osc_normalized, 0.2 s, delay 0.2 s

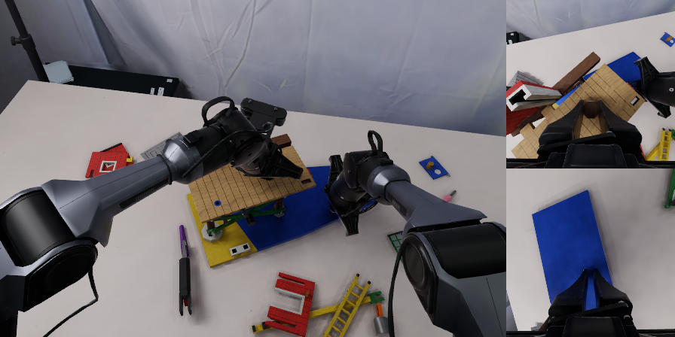R 457 -157 24, 28 9 -96, -91 -29 -29, 9. L 437 -1 152, 48 -12 -87, -25 -97 0, 24. Camera -16 -55 734, 60 10 -79, 16 -99 0

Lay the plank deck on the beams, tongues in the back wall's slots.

[0.000, 0.000, 0.000, 0.000, 0.000, 0.000, 0.84, 0.013, 0.000, -0.013, 0.006, -0.005, -0.010, 1.00]
